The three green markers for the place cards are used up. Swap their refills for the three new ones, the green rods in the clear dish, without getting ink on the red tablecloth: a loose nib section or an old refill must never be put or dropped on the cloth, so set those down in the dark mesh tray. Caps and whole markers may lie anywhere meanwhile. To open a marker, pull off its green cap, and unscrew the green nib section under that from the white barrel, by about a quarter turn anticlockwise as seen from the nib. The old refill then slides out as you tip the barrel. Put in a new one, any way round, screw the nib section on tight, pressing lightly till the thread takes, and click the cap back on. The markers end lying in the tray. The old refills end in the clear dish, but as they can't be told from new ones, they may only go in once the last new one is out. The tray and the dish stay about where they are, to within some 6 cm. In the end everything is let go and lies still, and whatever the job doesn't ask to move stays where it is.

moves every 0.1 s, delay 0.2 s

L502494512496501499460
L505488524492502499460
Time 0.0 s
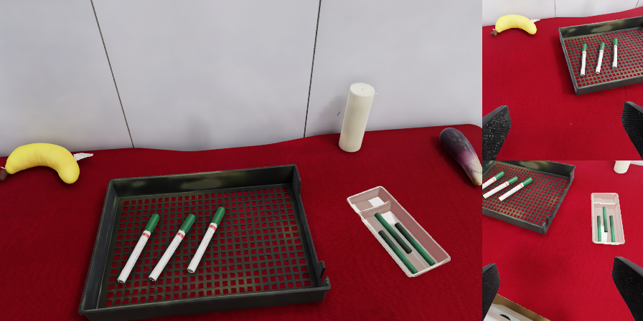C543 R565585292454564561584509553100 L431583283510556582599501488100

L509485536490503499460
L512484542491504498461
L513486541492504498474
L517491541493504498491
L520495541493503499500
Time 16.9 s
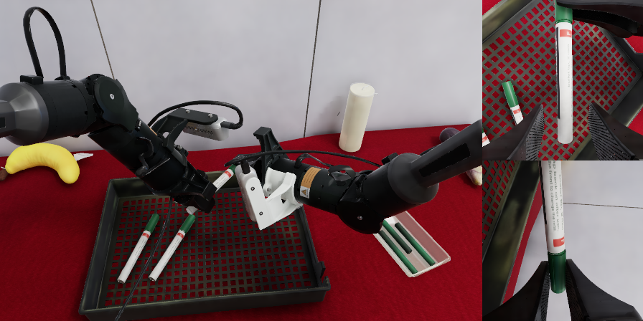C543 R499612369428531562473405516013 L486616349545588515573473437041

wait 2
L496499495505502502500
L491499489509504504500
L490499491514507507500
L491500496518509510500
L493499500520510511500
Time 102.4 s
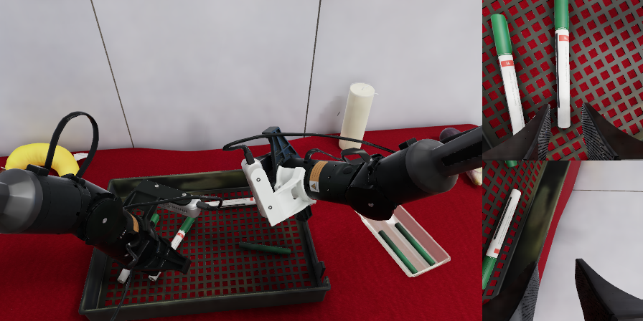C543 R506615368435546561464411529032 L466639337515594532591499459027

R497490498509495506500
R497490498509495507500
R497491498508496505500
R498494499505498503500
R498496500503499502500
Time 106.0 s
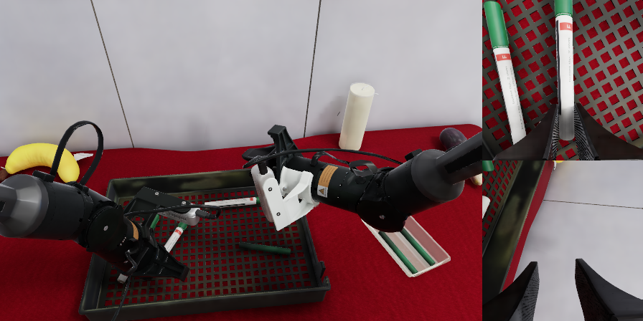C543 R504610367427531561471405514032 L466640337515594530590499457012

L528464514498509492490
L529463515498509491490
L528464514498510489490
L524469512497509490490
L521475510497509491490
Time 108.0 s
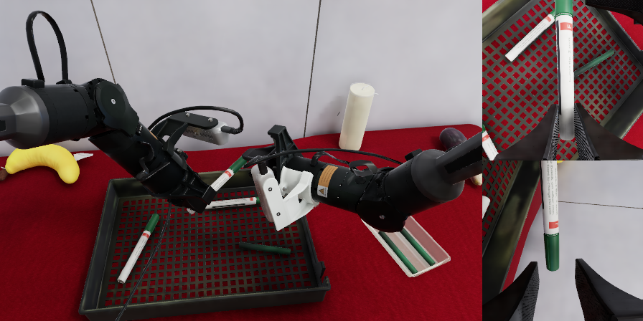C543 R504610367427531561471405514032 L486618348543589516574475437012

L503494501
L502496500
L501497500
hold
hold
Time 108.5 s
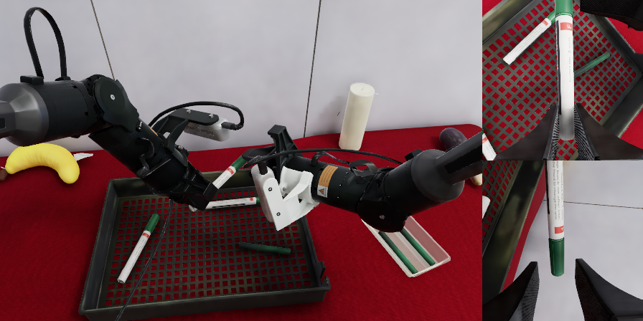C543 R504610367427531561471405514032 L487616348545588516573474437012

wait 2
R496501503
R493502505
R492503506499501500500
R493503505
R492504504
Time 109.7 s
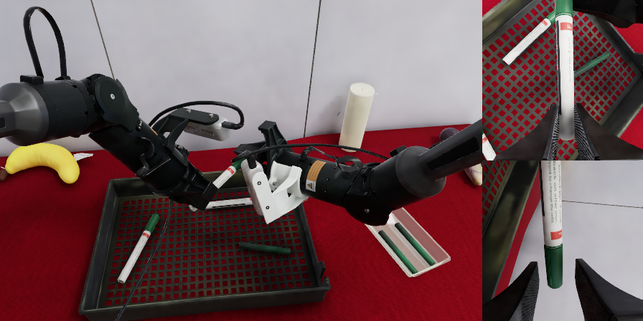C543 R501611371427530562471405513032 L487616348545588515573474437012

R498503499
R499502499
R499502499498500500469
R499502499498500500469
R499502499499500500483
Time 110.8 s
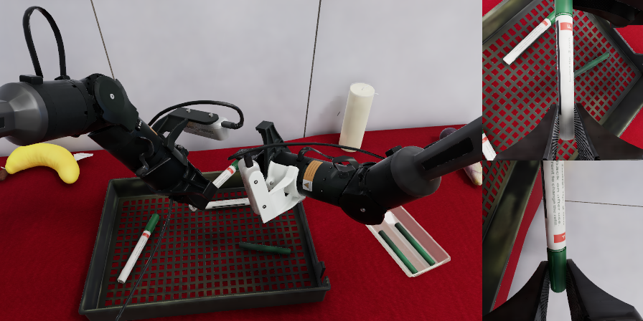C543 R500611371428531562472405515013 L487616349545588516573474437012

hold
L500500500500500500533
L500500500500500500533
L500500500500500500524
R501499501 L500501500500500500505
R502498501
R502499501
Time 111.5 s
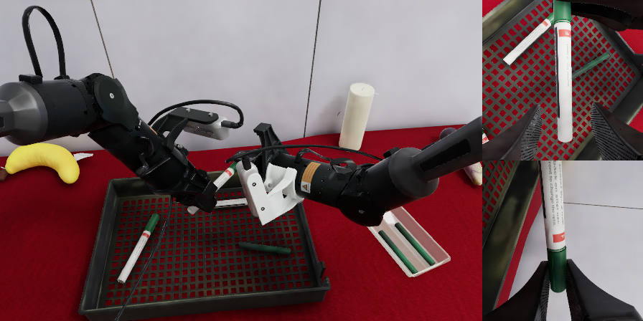C543 R500612371427531561471405514013 L487616349545588516573474437044

R502499501
R501499501 L495500495504502502500
R501499501 L490500489508504505500
R501499501 L490500491514506508500
L492500496518509510500
L494499501520510511500
L495498502521511511500
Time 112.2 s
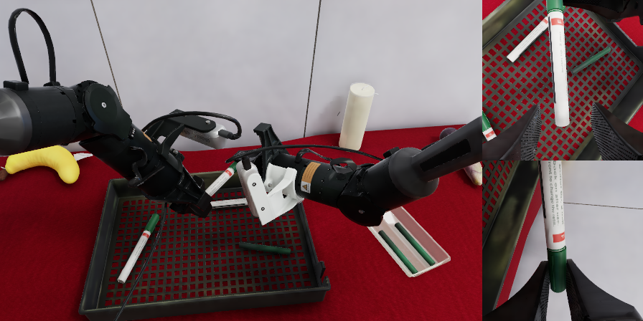C543 R500612371427531561471405514014 L485615346542588522571483432044

L495498502522512510500
L495498502522512510500
L495498503522512510500
L496497503521513509500
R502499499496503494490 L496496503521513508500
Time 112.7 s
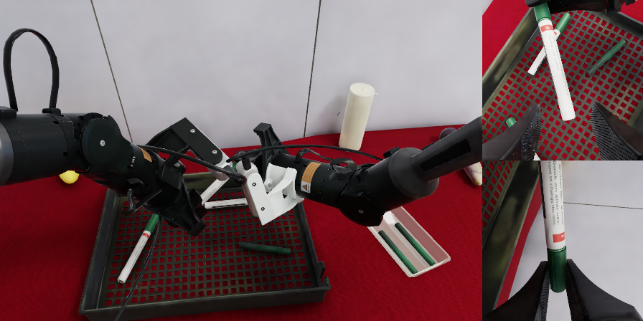C543 R500612371427531561471405514014 L483613346536584541559513421044

R503498499493505489490 L497495502521514508500
R503497498489507485490 L497495502522514508500
R502496497488508484490 L498495502522515507500
R502495496486509485490 L499494501521515506500
R502496496485509486490 L499494501521516506500
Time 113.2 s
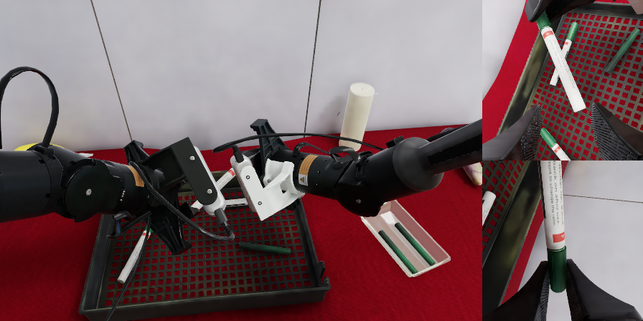C543 R501612370438547562459412526014 L481611348537573558539544419044

R503496496483508487490 L498493501521516505500
R503496495482508488490 L497493501521516504500
R503495495481507490490 L497493500520516502500
R503495493480506491490 L498492499520516501500
R502495492479505493490 L499492499520517500500
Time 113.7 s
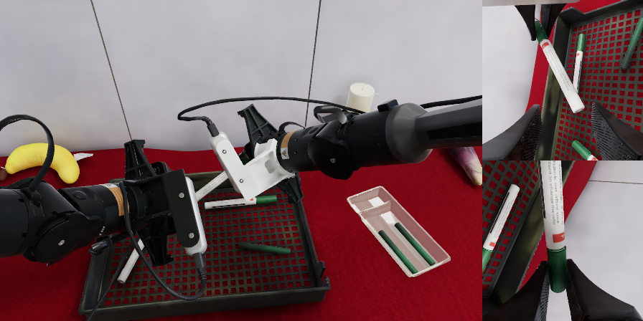C543 R503611370455568557450427547014 L481608348545559567520566428044

R502497492478504493490 L500492498520518500500
R502501491477503494490 L500494497519518498500
R503503491476503494490 L500497496517519498500
R505503492476502495490 L500498495516519495500
R505502492477501496490 L500498493515520494500
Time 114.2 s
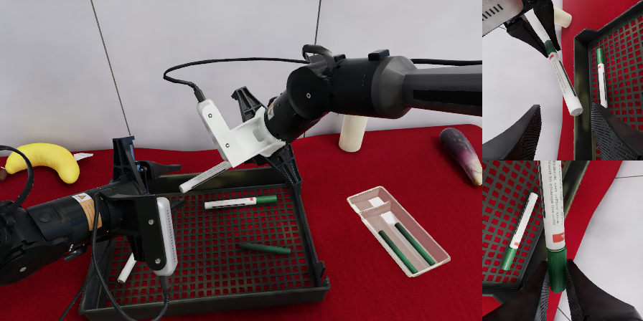C543 R503607368464585538449448569014 L480602349561539569506584447044

R504502493485500497490 L500498492513519492500
R503503494492499498490 L501498492512519491500
R502503496496499499490 L502498494507513493500
R500502497 L502499495503508496500
R501502498 L502502496500504498500
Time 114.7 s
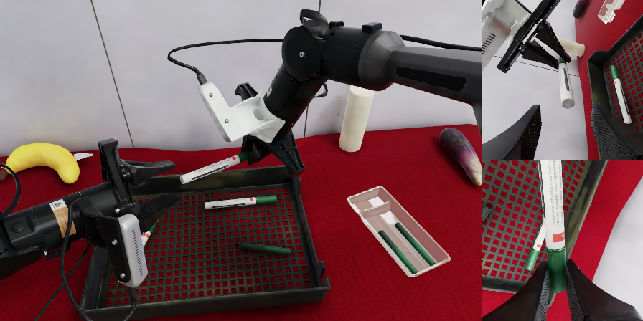C543 R505608367468592521450465579014 L480599348580518557504594465044

R501502498 L501504497
R501501498 L501504498
L501504498
L501503498
L501502499
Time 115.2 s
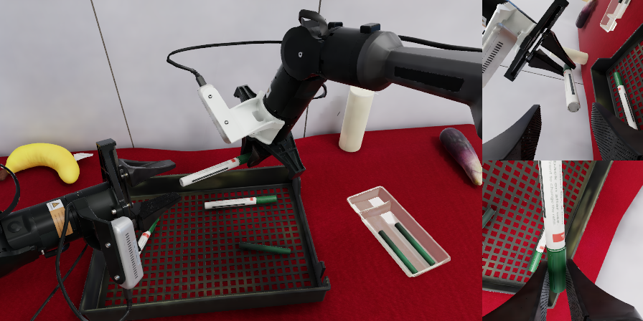C543 R505608366468593519449467580014 L480599347582517555504594466044

hold
hold
hold
hold
L505503504500498500500
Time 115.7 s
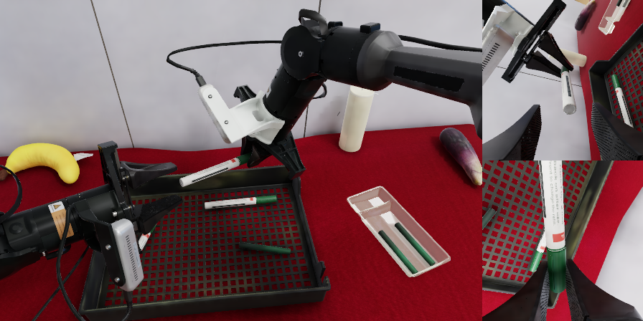C543 R505608366468593518449467580014 L481600347582516554504594465044

L510506508500497499500
L509505508501497500500
L510503509
L510502509
L510502509
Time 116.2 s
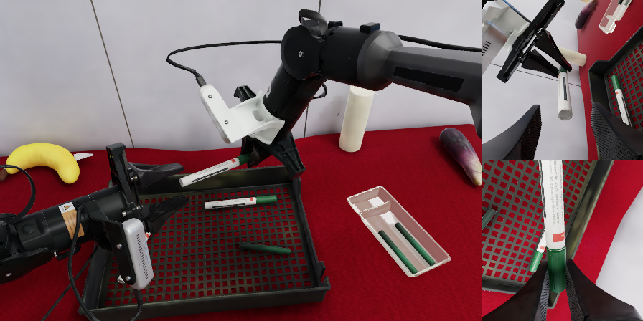C543 R505608366468593518449467580014 L483601349582516556506593465044

L506503506
L505503506
L506504506
L507504507
L507504507
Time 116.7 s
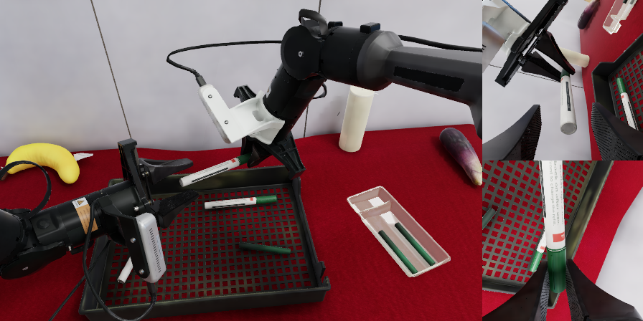C543 R505608366468593518449467580014 L486601351582515556506594466044

L505503506
L503503504
L501503502
L501502501
L501502501
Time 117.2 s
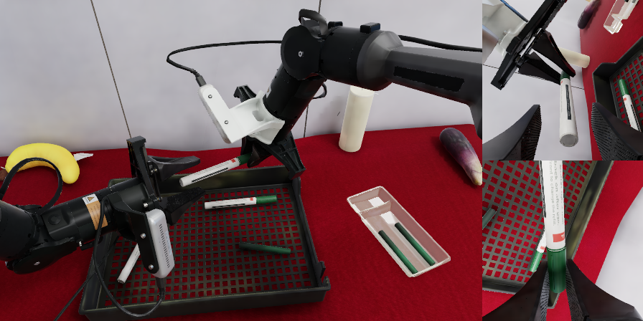C543 R505608366468593518449467580014 L488602353582515556506594466044

L501502501500499501460
L500502501500499501460
L500501501500499501472
L500501500500499500488
L499501500499500500489
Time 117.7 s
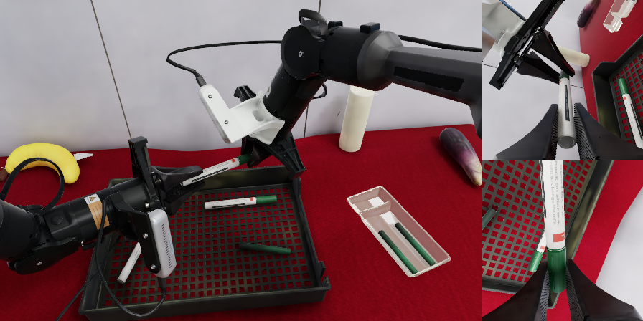C543 R505608366468593518449467580014 L488602353581516556506594466013

L499501500499500500489
hold
hold
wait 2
R505501504
R510502508
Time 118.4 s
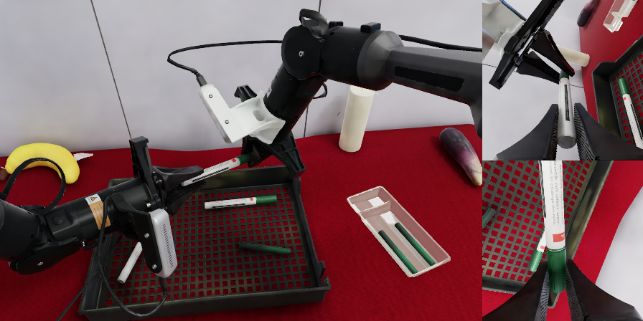C543 R505608366468593518449467580014 L489602353581516557506594466013

R518503514
R527505520
R538512515499501495490
R545518506498501491490
R537520494496500490490
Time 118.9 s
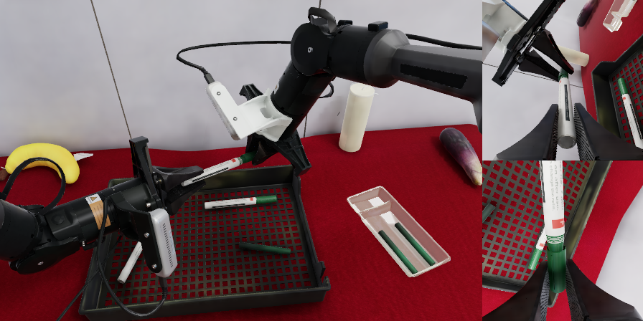C543 R509609369467593517449467580014 L488603353581516557506594465013

R533521485495499490490
R534520483495499489490
R536520483495499489490
R538521483495499488490
R539523483495499488490
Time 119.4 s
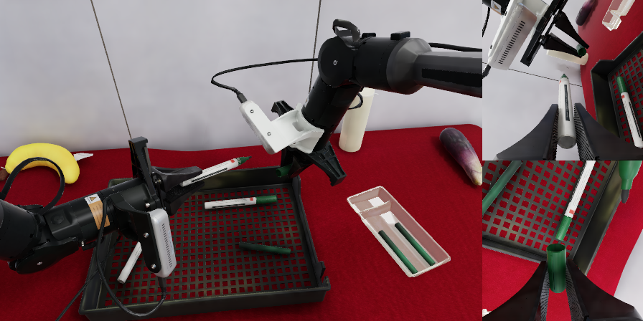C543 R524618366479597511447480582014 L488603353580517557505593465013

R538523483494499488490
R534528485494498488490
R530532487493498488490
R526535488493497488490
R519541490493497490490
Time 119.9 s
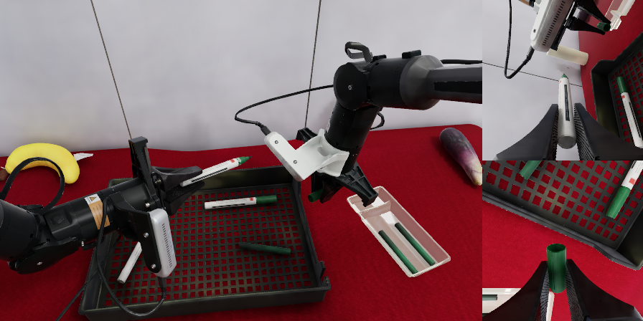C543 R537627360493600503444494583014 L488603353581516557506594465013

R512545493495496492490
R507533496497497495490
R505524498499498497490
R504518499
R504513499
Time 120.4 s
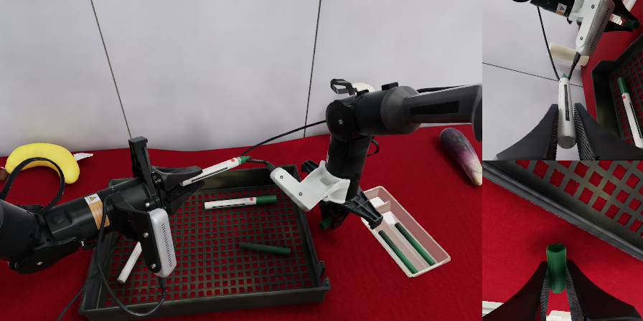C543 R542641358501600496441504581014 L488603353581516557506594465013

R504509498
R504506498500499498514
R504504498500500498513
R504503498500500498509
R504503498
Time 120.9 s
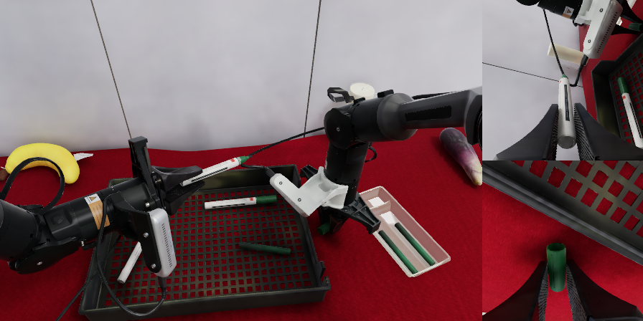C543 R542643358502600496441504581024 L488603353581516557506594465013

R504488499500500499505
R502474499500500500505
R499454500504502503500
R496439501507504506500
R484436500509503509500
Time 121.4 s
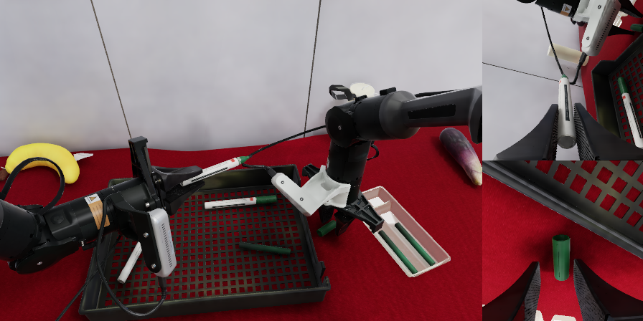C543 R543639357503600497441504581029 L488603353581516557506594465013

R474440495509502511500
R461448491507499512500
R451453489507496512500
R445456490506495512500
R442456494506495512500
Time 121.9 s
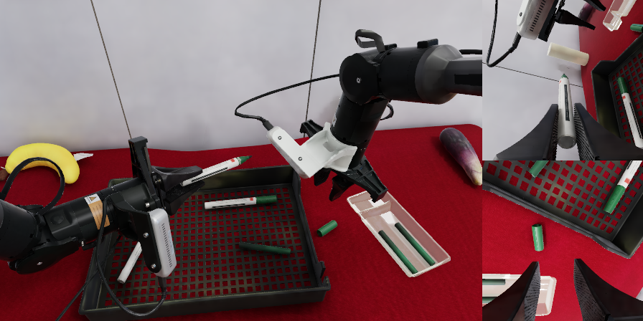C543 R535618358491599510443487581029 L488603353581516557506594465013

R448463503506497512500
R455470510505499511500
R463478514503500510500
R475488509501500506500
R479496507500501505500
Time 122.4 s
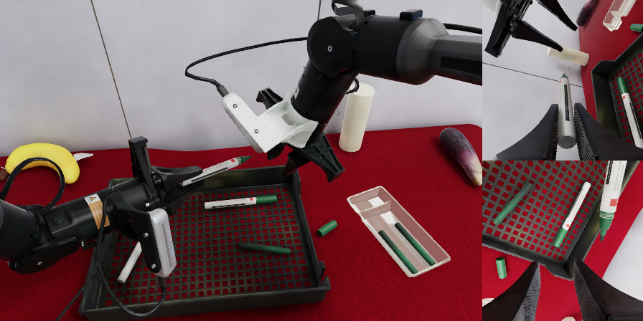C543 R514603361476595519442470576029 L488603353581516557506594465013

R480501507500502504500
R479502508500502504500
R480501508500502504500
R484498506501501504500
R487498503501501503500
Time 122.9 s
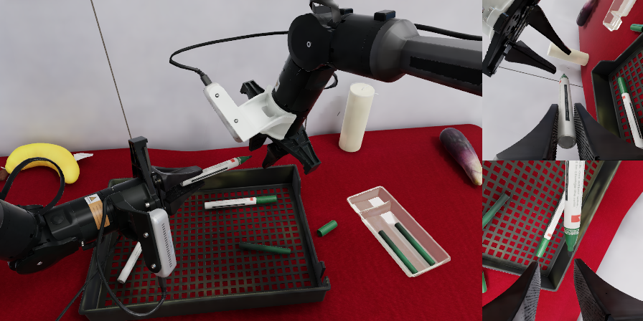C543 R509605364474595519444469577029 L488603353581516557506594465013

R488500501501500503500
R487501500
R487502500
R488503499
R488502499
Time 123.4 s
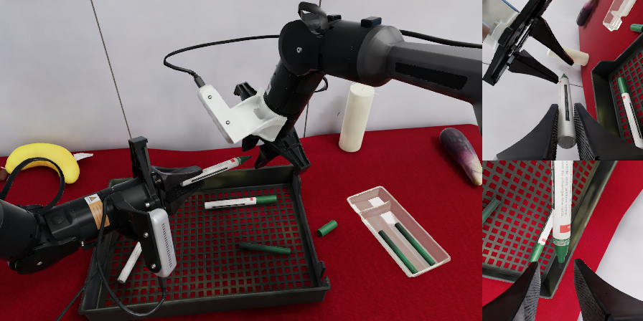C543 R506606366473594520445468577029 L488603353581516557506594465013

R491500499
R492499499
R493497499
R494497499
R494497499
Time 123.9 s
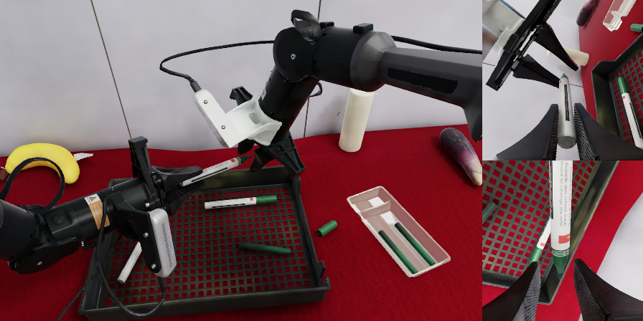C543 R505608366472594520445467577029 L488603353581516557506594465013

R493497499
R494497499
R496497499
R498498500
R499498501
R499498501
hold
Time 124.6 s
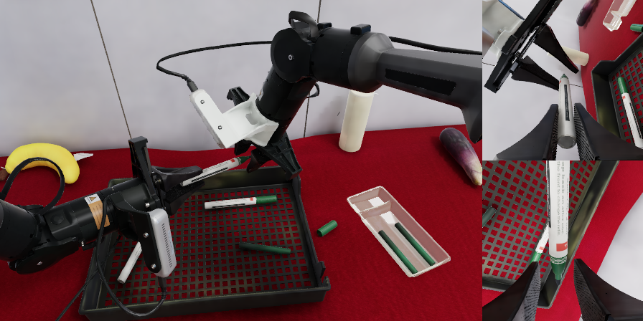C543 R503608365471594520445467577029 L488603353581516557506594465013

hold
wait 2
R499501497499502500500
R498501496498503501500
R499501496
R500501498
